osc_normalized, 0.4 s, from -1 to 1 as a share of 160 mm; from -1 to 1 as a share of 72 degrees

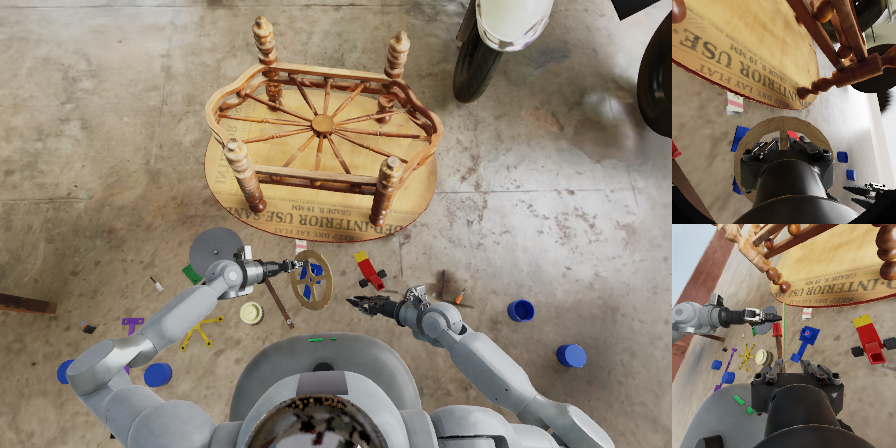R 304 -85 223, 29 71 -65, 29 -71 -64, 33. L 430 65 160, 27 -70 -66, -3 -69 72, 16. Camera 149 -5 1426, 31 -3 -95, -1 -100 2

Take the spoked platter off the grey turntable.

[0.009, 0.000, 0.002, 0.000, -0.002, -0.001, 0.34, 0.001, -0.120, 0.011, 0.004, -0.007, -0.005, 1.00]
